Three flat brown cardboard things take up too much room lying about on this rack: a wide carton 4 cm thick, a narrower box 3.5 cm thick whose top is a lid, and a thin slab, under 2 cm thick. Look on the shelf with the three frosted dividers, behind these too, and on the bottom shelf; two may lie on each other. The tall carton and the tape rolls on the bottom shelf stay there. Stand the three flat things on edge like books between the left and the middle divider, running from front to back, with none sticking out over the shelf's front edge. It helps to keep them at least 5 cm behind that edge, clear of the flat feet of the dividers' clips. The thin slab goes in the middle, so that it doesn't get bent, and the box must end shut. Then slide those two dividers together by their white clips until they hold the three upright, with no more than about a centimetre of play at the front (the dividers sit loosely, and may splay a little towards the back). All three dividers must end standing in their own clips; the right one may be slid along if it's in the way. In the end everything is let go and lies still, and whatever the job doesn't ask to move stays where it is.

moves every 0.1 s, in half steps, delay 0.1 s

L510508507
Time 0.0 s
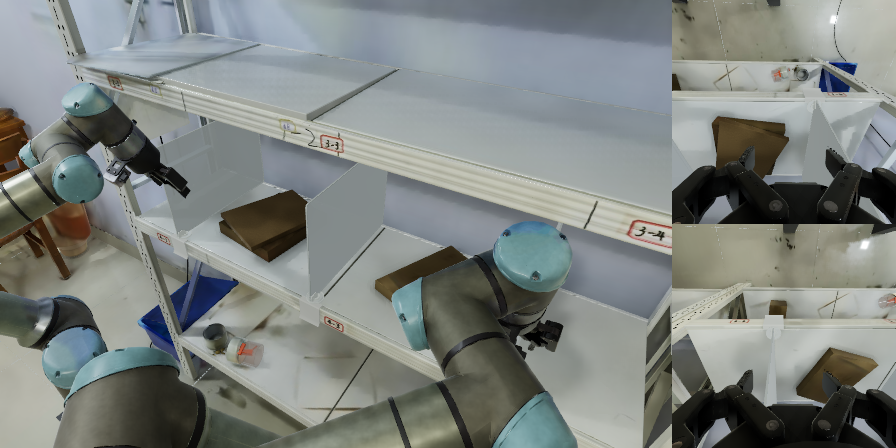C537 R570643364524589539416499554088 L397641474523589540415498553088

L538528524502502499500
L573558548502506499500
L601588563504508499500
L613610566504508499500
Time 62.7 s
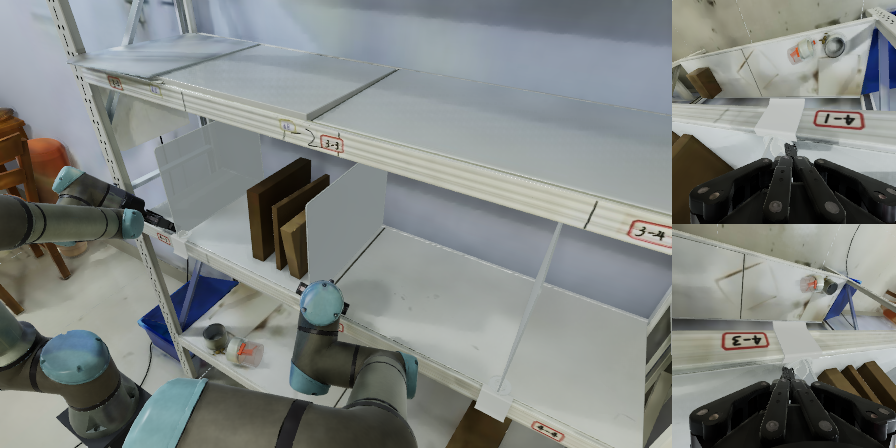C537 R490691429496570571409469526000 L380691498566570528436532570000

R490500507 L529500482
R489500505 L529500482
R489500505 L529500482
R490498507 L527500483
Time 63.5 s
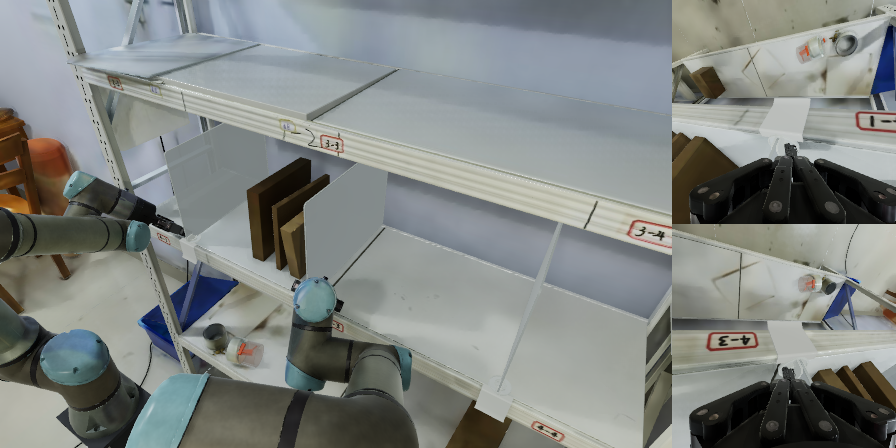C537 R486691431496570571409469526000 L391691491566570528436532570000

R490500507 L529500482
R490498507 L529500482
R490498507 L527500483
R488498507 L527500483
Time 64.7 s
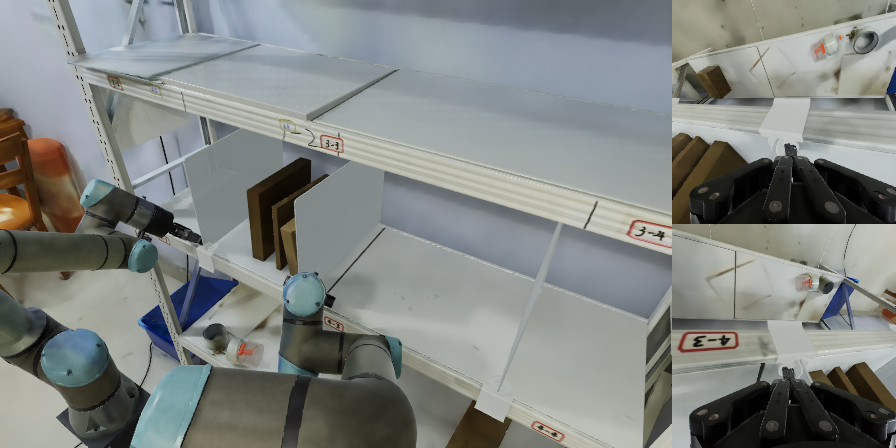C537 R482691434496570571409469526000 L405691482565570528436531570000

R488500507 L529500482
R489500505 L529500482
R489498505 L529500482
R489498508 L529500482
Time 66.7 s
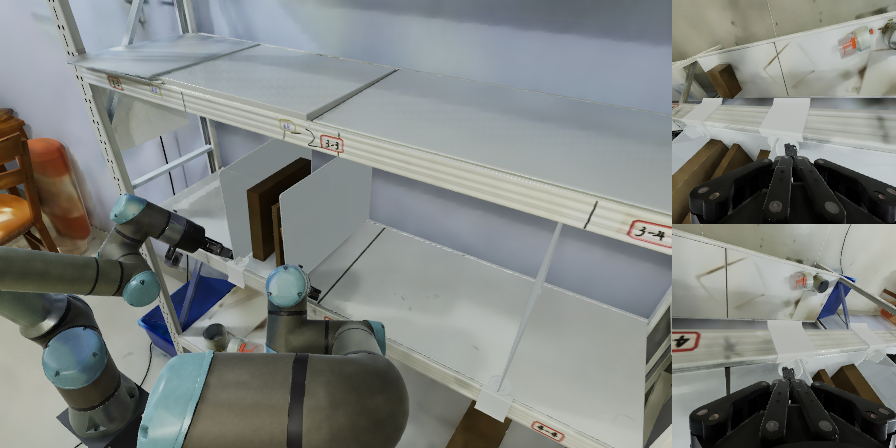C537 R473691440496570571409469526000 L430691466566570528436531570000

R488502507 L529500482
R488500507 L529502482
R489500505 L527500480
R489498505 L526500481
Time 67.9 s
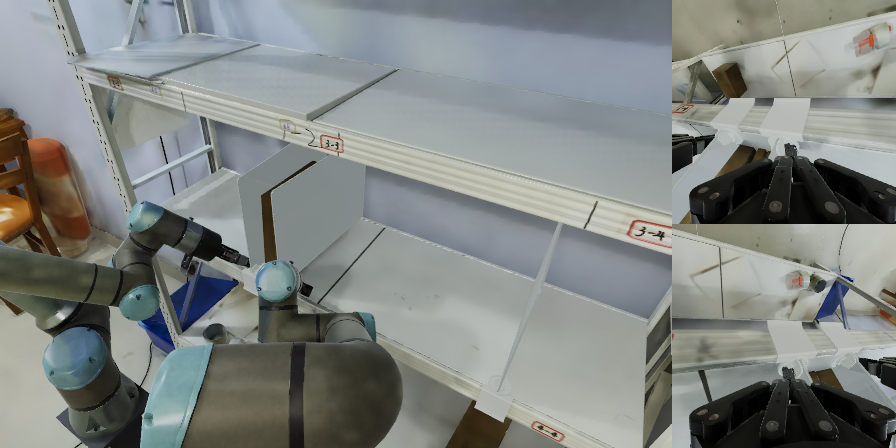C537 R468691443496570571409469526000 L442691459566570528436531570000

R497500502
hold
R502486489 L490484500
R509470478 L477468499
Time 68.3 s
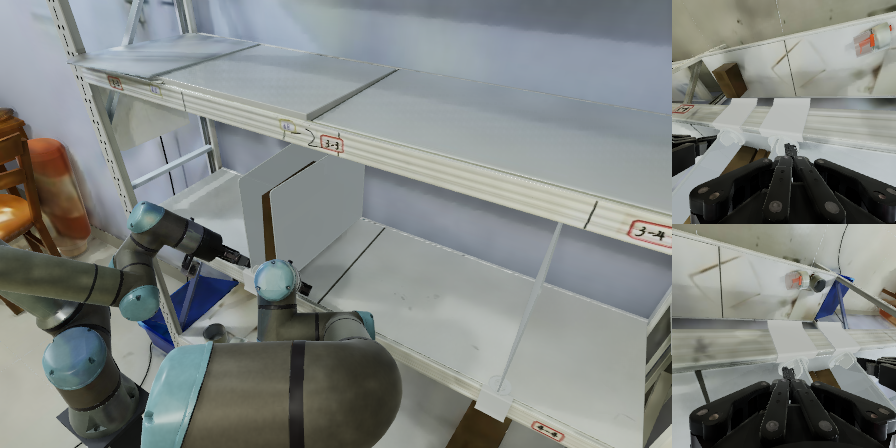C537 R468690443496570571409469526000 L442691458565570528436531570000

R503434453 L458434484
R495414436 L446414467
R486398421500500500540 L437398455502500499540
R487402418500500500540 L434398454502500499540
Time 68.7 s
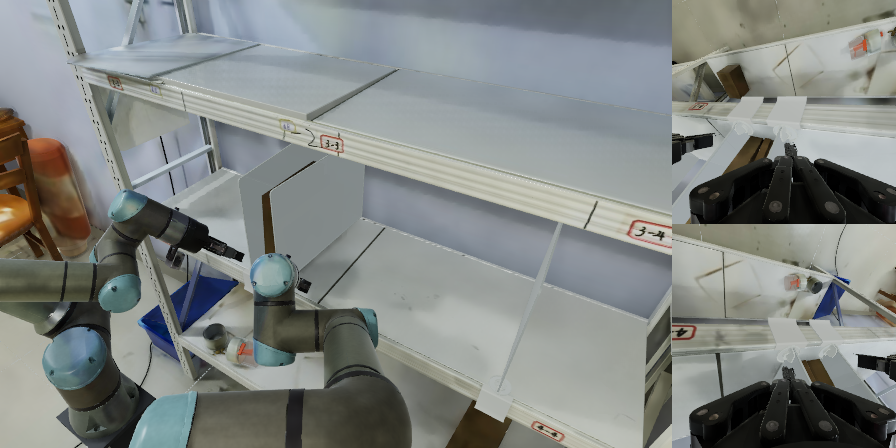C537 R467677433496570571409469526002 L433677454565570528436531570001

R488404419500500500540 L432400455502500499540
R489404421502500499540 L435402458500500500540
R495438452502500499540 L459438475500500500540
R497472480500500500540 L485472489500500500540
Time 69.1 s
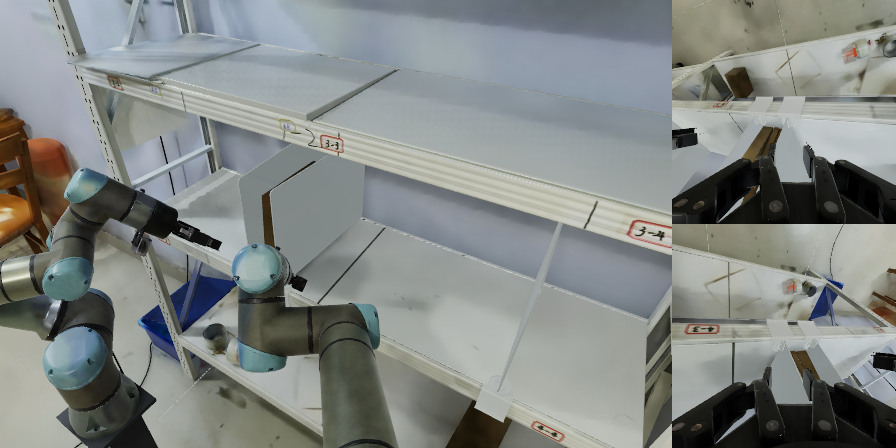C537 R465660419496570572409469526057 L422660446566570528436531571049

R501500502500500500531 L500500500500500500538
R500498500500500500518 L500500500500500500526
R500500500500500500505 L500500500500500500514
hold
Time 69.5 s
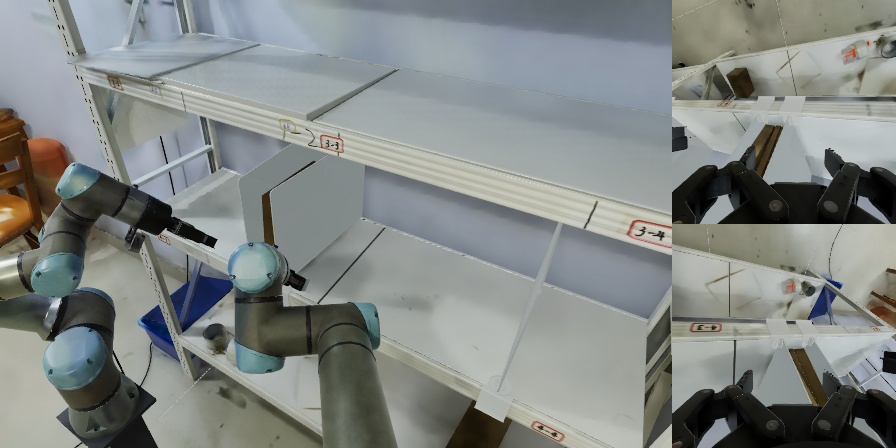C537 R466660419496570571409469526088 L422660446566570528436531571086

hold
hold
hold
hold
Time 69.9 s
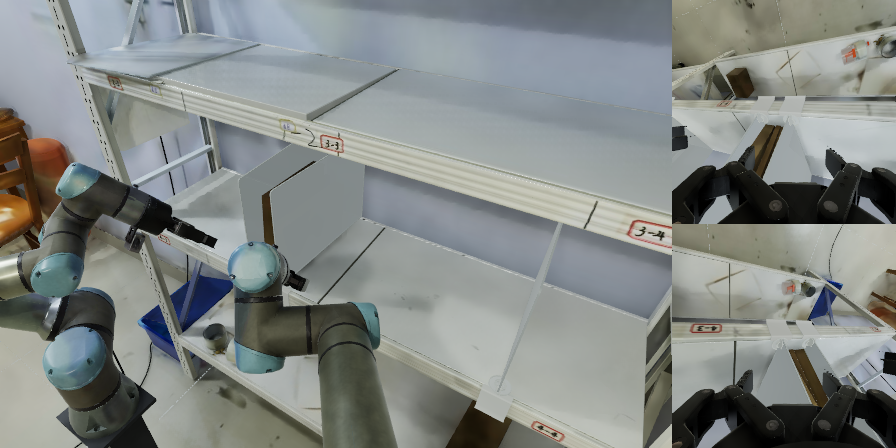C537 R465660419496570571409469526088 L422660446566570528436531571087

hold
hold
hold
hold
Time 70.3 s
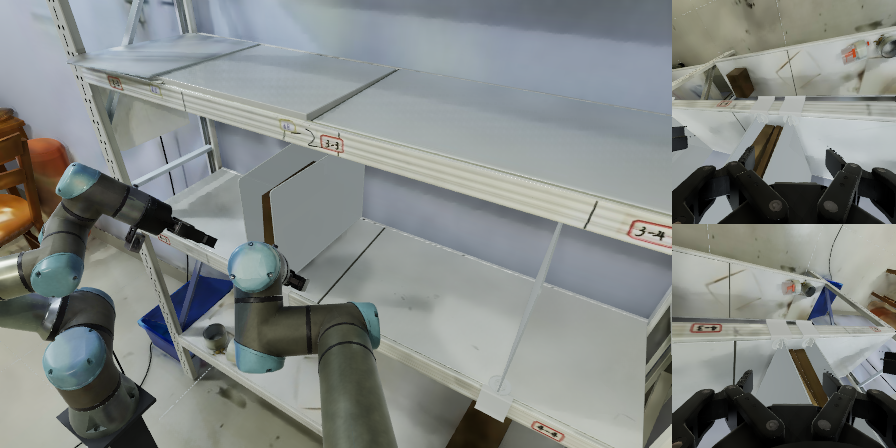C537 R465660419496570571409469526088 L422660446566570528436531571087

hold
hold
hold
hold
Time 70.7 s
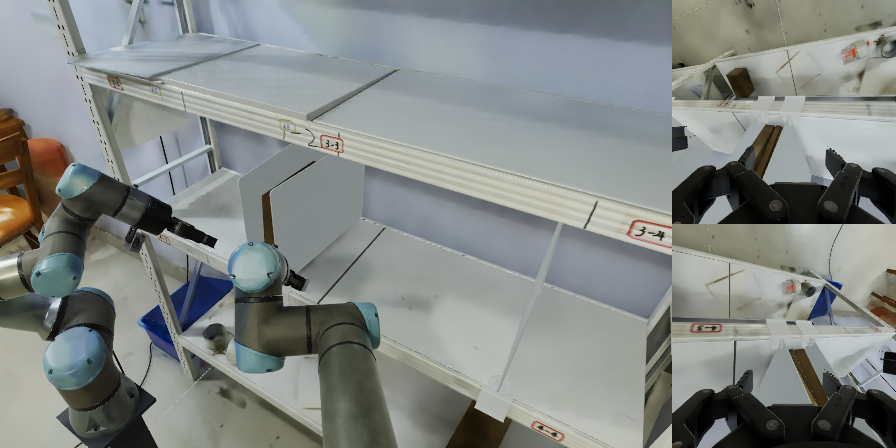C537 R465660419496570571409469526088 L422660446566570528436531571087

done
